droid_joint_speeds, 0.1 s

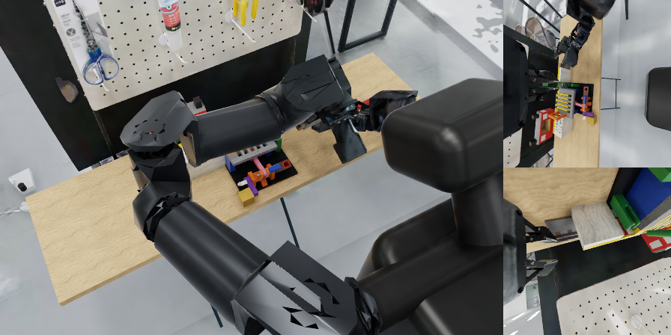R joints -42 -34 72 -60 7 3 -18, 647 -206 152, 92 29 -26, 33 -25 91, 37. L joints -81 20 -93 -106 -35 2 -85, 441 -52 328, 42 -3 -91, -4 100 -5, 8. Camera -75 335 1080, 50 -26 -83, -45 -89 0

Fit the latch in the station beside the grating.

[0.09, 0.01, -0.15, -0.04, 0.10, 0.02, 0.03, 0.65, -0.17, -0.07, -0.22, 0.14, 0.16, -0.02, 0.17, 1.00]
